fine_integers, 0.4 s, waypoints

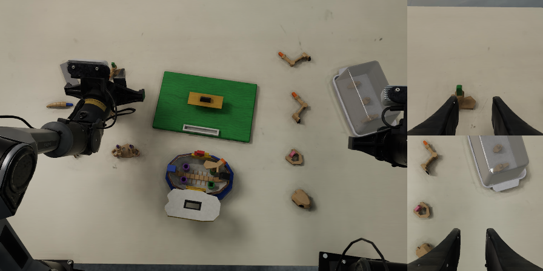R 226 -309 198, 38 -1 -92, -6 -100 -1, 24. L 428 199 68, 85 -12 -51, -11 -99 4, 30. Camera 7 -7 865, 33 1 -94, 0 -100 -1
22614,-30886,19805,30779,-961,6141,2435,42761,19913,6820,26507,-1169,15062,3018

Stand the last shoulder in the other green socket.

22813,-31086,19605,30620,-809,6368,2471,43162,21313,6620,26765,-950,15343,3028
